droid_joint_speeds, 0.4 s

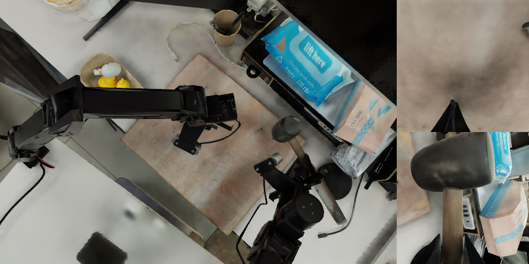R joints 2 77 40 9 -10 -76, 409 -254 143, 84 23 -50, 55 -22 81, 20. L joints -42 129 103 -55 -12 127, 370 9 28, 22 4 -97, -19 98 0, 1. Camera 180 -122 1022, 14 11 -98, 64 -77 0

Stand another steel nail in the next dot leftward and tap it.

[-0.01, 0.00, 0.00, 0.00, -0.01, 0.00, 1.00, 0.00, -0.05, 0.06, -0.11, 0.01, -0.04, 1.00]
